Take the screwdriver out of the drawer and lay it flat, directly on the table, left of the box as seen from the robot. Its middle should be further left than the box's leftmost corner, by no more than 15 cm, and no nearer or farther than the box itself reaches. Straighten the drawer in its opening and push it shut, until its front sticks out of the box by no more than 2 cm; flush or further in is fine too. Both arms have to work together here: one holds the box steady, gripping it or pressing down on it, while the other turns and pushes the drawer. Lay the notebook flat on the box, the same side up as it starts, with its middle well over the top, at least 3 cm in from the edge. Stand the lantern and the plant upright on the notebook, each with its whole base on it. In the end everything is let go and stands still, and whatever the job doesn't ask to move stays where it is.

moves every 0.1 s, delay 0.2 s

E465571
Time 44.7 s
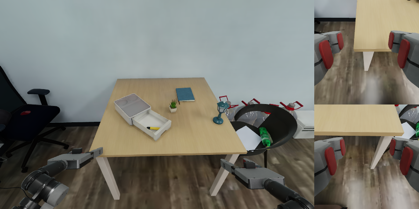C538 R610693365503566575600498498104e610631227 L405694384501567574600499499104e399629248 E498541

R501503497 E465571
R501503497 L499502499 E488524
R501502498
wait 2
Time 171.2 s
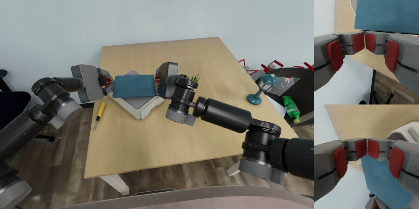C552 R498642407479564574488573433006e569591299 L435643403513566574519572433006e394597277 E493552

L502500500
L502499500
L502499500
L502500500
L502500500
R507496500 L493497499
R516493500 L484494499
R521482501 L479492498
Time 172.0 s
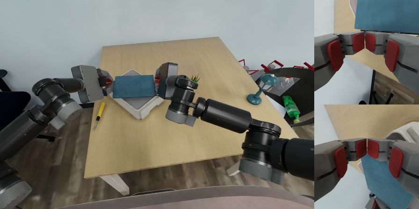C552 R498641407478564574487573433006e570592299 L435642402514565574519572433006e393597277 E493552

R523471502 L477490497
R516454502 L470481494
R510442502 L463472490
R521446498500503504540 L458466489
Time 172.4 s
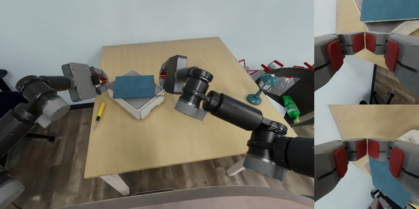C552 R506631407477564573487573432006e575592301 L428637401516565574519572433006e387596276 E493552

R535455493500506508540 L457464488
R550478490499510511540 L465471491
R559496488499512513540e519531486 L474479494
R563503486499512513540e518534481 L486489496
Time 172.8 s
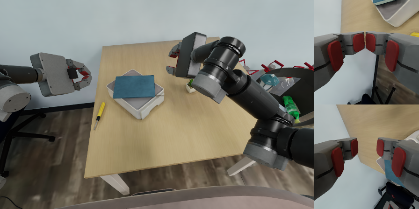C552 R517610405477562575476571433055e578588304 L410624396515565574519572433006e375592275 E493552

R562503486498512513524 L497497500
R562502489498512514507
R563502493499513514500
R564502498499513515500e510517482
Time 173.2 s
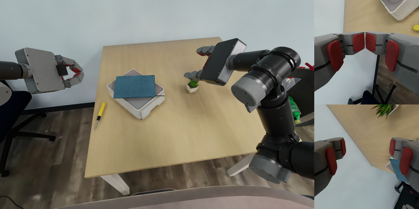C552 R545610399478560577451562439105e586601298 L405619395515565575519572433006e372590274 E493552

R564501502499513515500e505512485
R565502502499512514500
R565501501500511512500
R565501498500511512500
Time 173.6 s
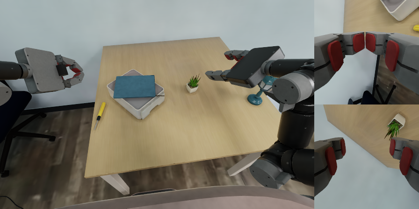C552 R576611399481556580425545451106e593607291 L405619395515565575519572433006e372590274 E493552

R565502495500510512500e510500496
R564501488500510512500e508498498
R561500483500510513500
R561500478500509512500
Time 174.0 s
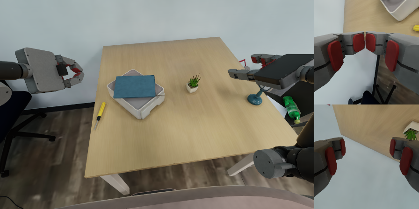C552 R604611396483553583411529464106e601608288 L405619395515565575519572433006e372590274 E493552

R560500474500510512500
R557503469500512515500e509494502
R553505464500513518500e505493504
R536525474501509512500
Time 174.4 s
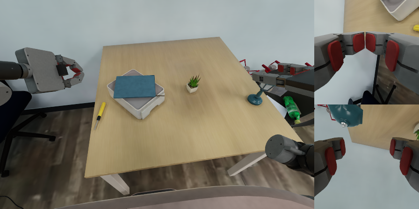C552 R630613385486550585403510478106e607608285 L405619395515565575519572433006e372590274 E493552

R522545484501504504500
R508546491
R501536497e484507492
R498518499e490502500
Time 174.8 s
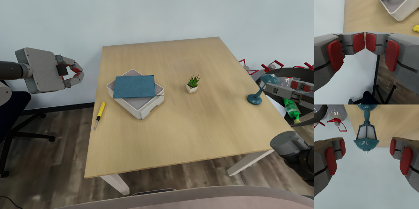C552 R641624377487548587401499486106e606610282 L405619395515565575519572433006e372590274 E493552

R499504500
hold
hold
hold
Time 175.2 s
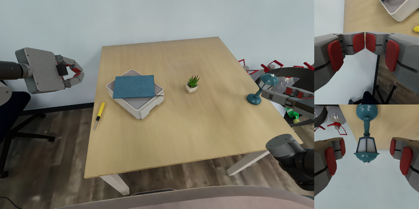C552 R640631377487548587401499486106e602612280 L405619395515565575519572433006e372590274 E493552

hold
R499502509
R498504519500500499500
R496508524
R495511527
R495510522e490496508
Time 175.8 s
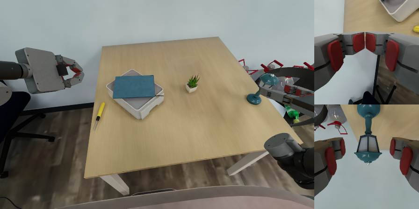C552 R640632382488548587401499486106e601611281 L405619395515565575519572433006e372590274 E493552

R496510517e491497506
R497508515
R497508512
R498504507500500499460
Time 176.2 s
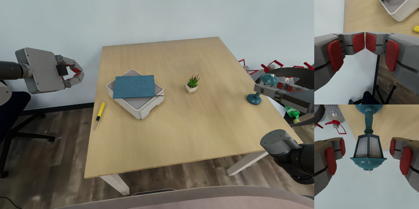C552 R639637392487548587401499486106e599610284 L405619395515565575519572433006e372590274 E493552

R499501502500500499460
R499501500500500500489
hold
hold
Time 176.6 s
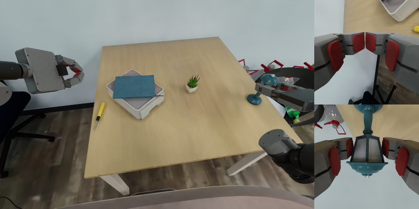C552 R638638394488548587401500486062e598609284 L405619395515565575519572433006e372590274 E493552

hold
hold
hold
R500494500
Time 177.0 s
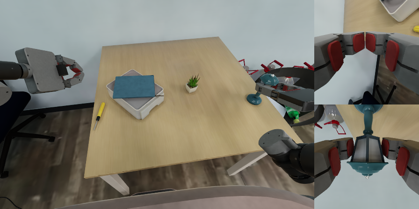C552 R638638394488548587401500486061e598609284 L405619395515565575519572433006e372590274 E493552

R500487500
R500477500
R500469500
R500462501
R500459501
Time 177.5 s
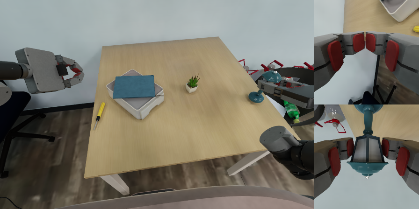C552 R638631393488548587401500486061e599607287 L405619395515565575519572433006e372590274 E493552

R501459501
R502460502
R501468501
R501475501e503482515
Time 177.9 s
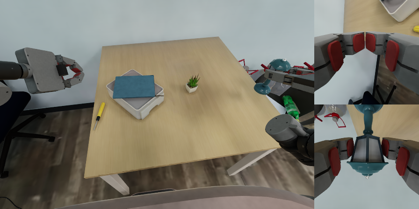C552 R637614393487548587401500486061e603601294 L405619395515565575519572433006e372590274 E493552

R501487501e500489510
R500495501
hold
hold
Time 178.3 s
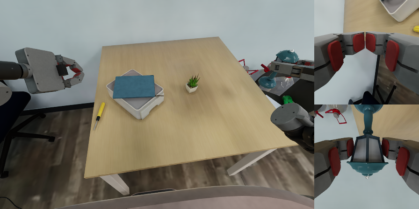C552 R638605394488548587401500486061e605595299 L405619395515565575519572433006e372590274 E493552

hold
hold
R488498504500499500500
R477496508500498500500
R461493513500495500500
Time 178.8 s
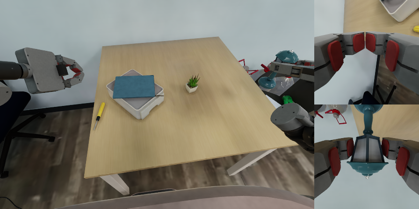C552 R637606394488548587401500486061e604595299 L405619395515565575519572433006e372590274 E493552

R449490517500494500500
R443490518501494500500e465491507
R440490517501493500500e463490505
R437491515501492500500
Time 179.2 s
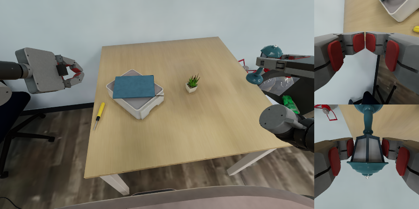C552 R619602400482548586402500479061e596593301 L405619395515565575519572433006e372590274 E493552

R437492513501492500500
R437494509500492500500
R437495506500492499500
R436496503501493500500
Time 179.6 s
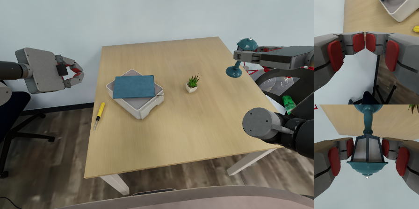C552 R590598406471547583406501467061e579590300 L405619395515565575519572433006e372590274 E493552

R436497499501493500500
R436498495500493500500
R436498494500493500500
R463500496500496500500e497510493 Le501501500
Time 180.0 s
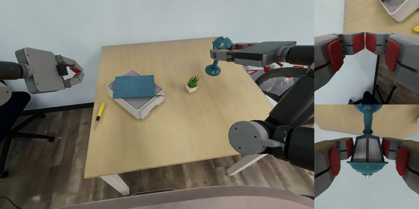C552 R566596406464547581409502459061e569590297 L405619395515565575519572433006e372590274 E493552

R463501494500496500500e502514493
R475502496500497499500e500509495 Le500501500
R464501494500495500500
R474501497e499507495 Le500501500
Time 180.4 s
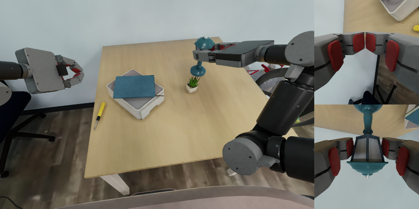C552 R547596404459547578412503452061e563592292 L405619395515565575519572433006e372590274 E493552

R463501494500496500500
R475501496e502508496 Le500501500
R463501494500495501500e504508497
R474502496501496500500e504507498 Le500501500
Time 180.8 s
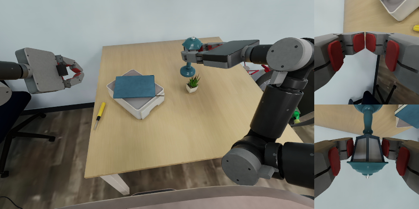C552 R534596403455546576415503448061e562594290 L405619395515565575519572433006e372590274 E493552

R465503494500496499500
R447503494500494499500
R437504493501492500500e501504499
R438507494500492500500e506505502
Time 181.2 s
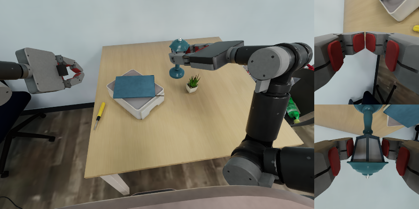C552 R515596400449546573419504441061e562596289 L405619395515565575519572433006e372590274 E493552

R440509495500492499500
R439507496501493500500
R439510495501493500500e501495507
R439512494500492499500e504493512
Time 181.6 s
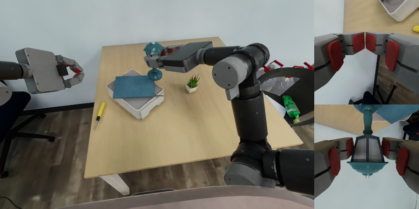C552 R487599398441545567427504432061e561595289 L405619395515565575519572433006e372590274 E493552

R444513495501492499500
R471507498501496500500e503494508 Le500500500
R471508497500497499500
R467511498501496499500
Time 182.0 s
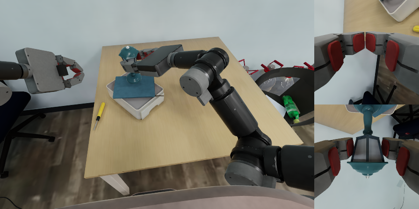C552 R465603395434545560434504425061e560592292 L405619394515565575519572433006e372590274 E493552

R473514496500496500500e505493510
R485514498e511498511
R495516500
R498515500
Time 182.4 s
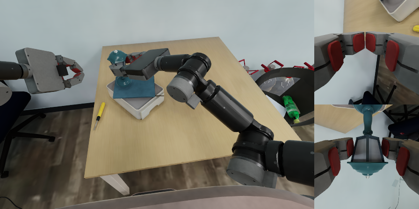C552 R454608394431544558437504422061e561590295 L405620395515565575519572433006e372590274 E493552

R500515500
R500509500e511501507
R500503500e510498509
R502501501
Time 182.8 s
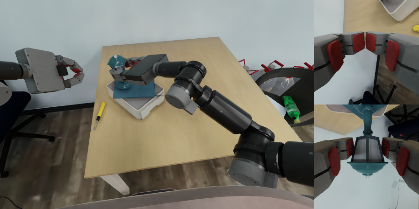C552 R453613394431544558437504422061e563591295 L405620395515565575519572433006e372590274 E493552

hold
hold
hold
hold
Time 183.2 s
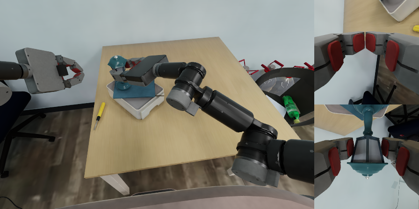C552 R454613395432544558437505422061e565591297 L405620395515565575519572433006e372590274 E493552

R500498500
R500496500
R503496500
R506497500e516497512
R507500500e519498513
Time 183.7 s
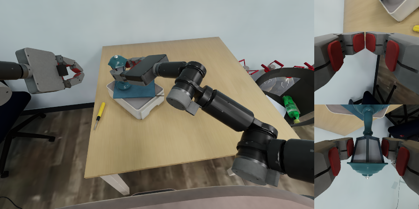C552 R454612395432545558437505422061e566591298 L405620395515565575519572433006e372590274 E493552

R509503501
R504503500
R501504500
R501503499
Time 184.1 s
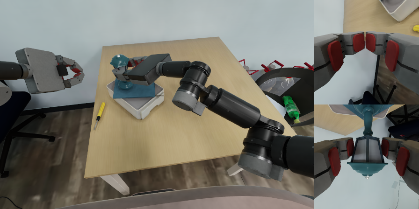C552 R457612395432544558437505422061e571591301 L405620395515565575519572433006e372590274 E493552

R500502500e505498504
R500500500500500500540e505497505
R501499500500500500540
R501501500500500500518
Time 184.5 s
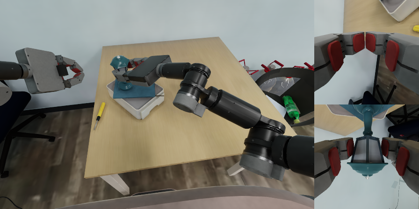C552 R457613394432544558437505422087e572591301 L405620395515565575519572433006e372590274 E493552

R501500500500500500506
hold
hold
R508496493
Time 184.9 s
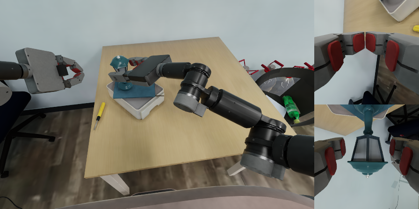C552 R457613394431544558437505422105e573591301 L405620395515565575519572433006e372590274 E493552

R516491487
R523489481
R528489476
R541493478500502500500
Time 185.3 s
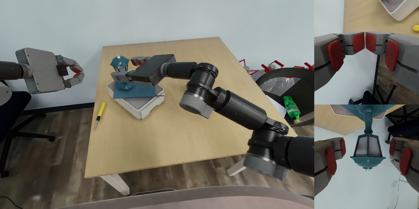C552 R463609389431544558437505422106e577595300 L405619395515565575519572433006e372590274 E493552

R553496481499504499500e517526483
R557506498498507499500e510522482
R556512513497509500500
R558516516496510498500
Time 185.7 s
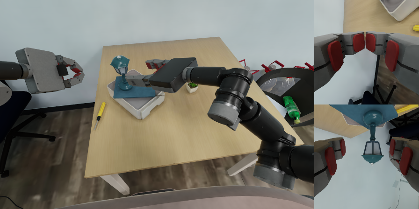C552 R481607383435545561434505425106e585602297 L405619395515565575519572433006e372590274 E493552

R558516516497511498500e512511489
R559515514497510499500e510513486
R558515512497510500500
R559515512497511499500
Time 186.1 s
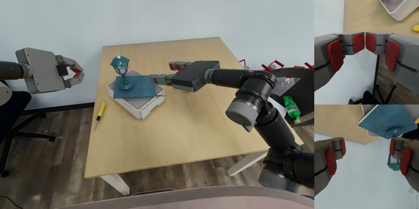C552 R510615391447550569422503438106e592608291 L405619395515565575519572433006e372590274 E493552

R560516510497510499500
R560514510497510500500
R561515508496511499500e506507489
R553525506497509499500e502512481
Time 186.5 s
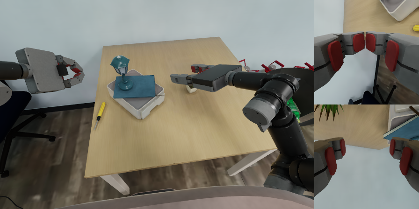C552 R536621396459554574413501451106e599612286 L405619395515565575519572433006e372590274 E493552

R543535504498508500500
R525548501498505500500
R509557499
R503549498
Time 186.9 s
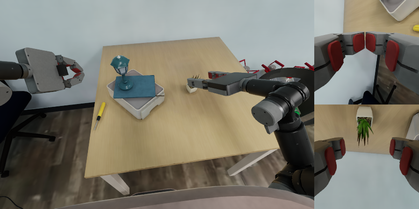C552 R554633398468556576408500461106e601616279 L405619395515565575519572433006e372590274 E493552

R501536498e494508480
R500518499e493504489
R500504499
hold
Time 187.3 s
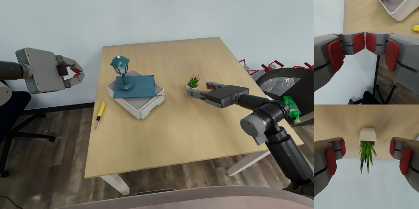C552 R555651398468558575408499462106e602620269 L405619395515565575519572433006e372590274 E493552

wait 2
R496506510
R492512521
R492514522
R492515521
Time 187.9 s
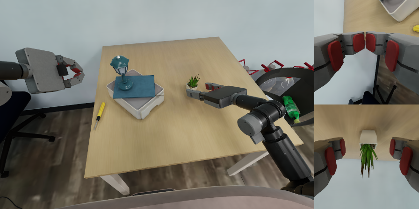C552 R554654402469557576408500462106e600620271 L405619395515565575519572433006e372590274 E493552

R493513518
R494511514
R497506507500500500460
R499501502500500500460
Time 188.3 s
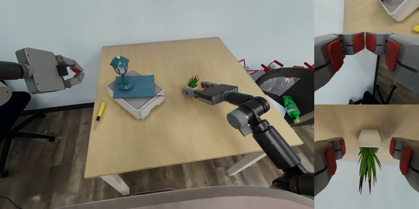C552 R551659410469557576408500462106e598618275 L405619395515565575519572433006e372590274 E493551

R500500500500500500485
R500499500500500500490
R500500500500500500505
hold
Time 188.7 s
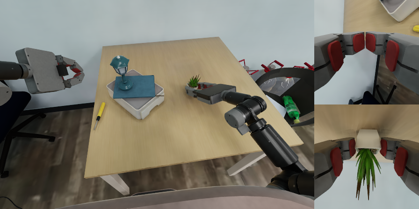C552 R550660411469557576408500462056e598617276 L405619395515565575519572433006e372590274 E493551

hold
hold
R500494500
R500487500
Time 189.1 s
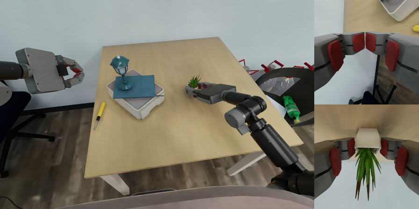C552 R550659411469557576408500462055e598617277 L405619395515565575519572433006e372590274 E493551

R500476501
R500469501e493496508
R499463501e491494511
R499459501
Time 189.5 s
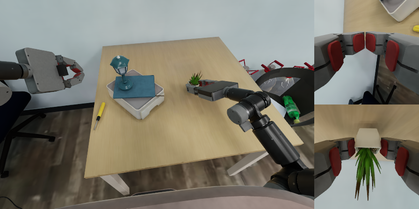C552 R551652411469558576408500462055e597616279 L405619395515565575519572433006e372590274 E493551

R499458501
R499460501
R499467501
R500474502
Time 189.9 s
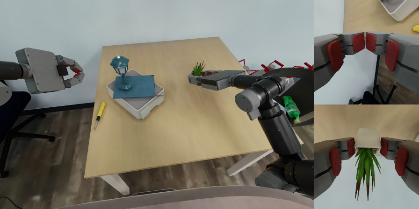C552 R551636411469558576408500462055e595612285 L405619395515565575519572433006e372590274 E493551

R500487501e493496505
R500496501e494500500
hold
hold
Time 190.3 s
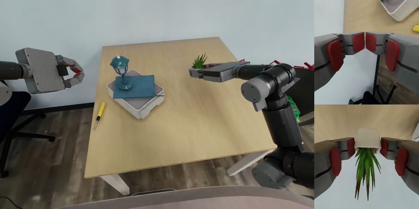C552 R550627411468557576408500462055e593609289 L405619395515565575519572433006e372590274 E493552

hold
R489500499501498500500
R478500498501496500500
R464501496500493500500
R453500496501490499500
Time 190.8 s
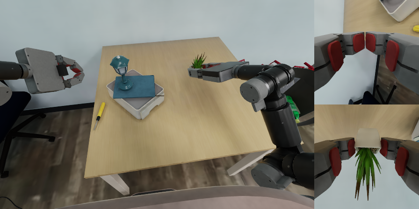C552 R546627410467557575409500459055e592609290 L405619395515565575519572433006e372590274 E493551

R447499495502489499500
R444500493501489500500e480495503
R443500491501488500500e479494503
R443499489501488500500
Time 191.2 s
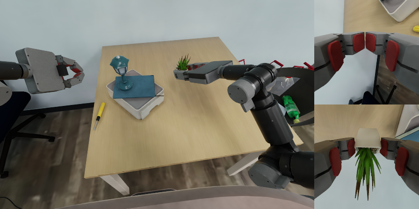C552 R523627408455556570417502445055e587607291 L405619395515565575519572433006e372590274 E493551

R445500488502489500500
R445499488502488500500
R449500487501489499500
R455499489501490500500
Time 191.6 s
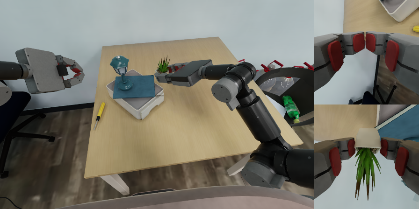C552 R502627404445554563426503433055e581604293 L405619395515565575519572433006e372590274 E493551

R468504491501492500500
R480508495501495500500
R489512497
R495514498e506504500
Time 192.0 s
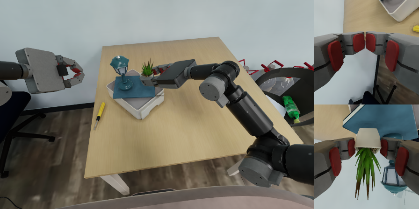C552 R485628399437553556436504423055e578600295 L405619395515565575519572433006e372590274 E493551

R498514498e508504500
R501514500
R500507500
R500502500
